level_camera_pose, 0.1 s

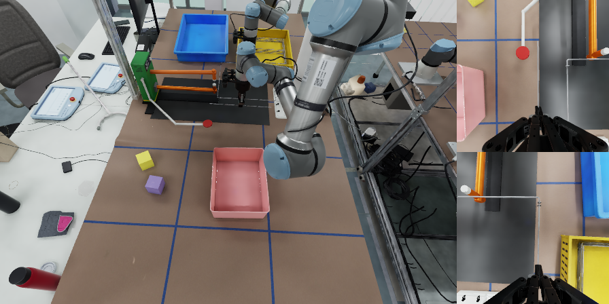R 135 863 1295, -1 100 -1, 5 1 100, 4. L 80 839 889, -1 100 0, 6 0 100, 4. Camera 1007, 2 82 58, 100 -2 0
R534716574499600499505501600004 L520710472499600500506500600004

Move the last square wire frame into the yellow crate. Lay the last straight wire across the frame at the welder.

R528716565499600499506501600000 L522712500499600500506500600000
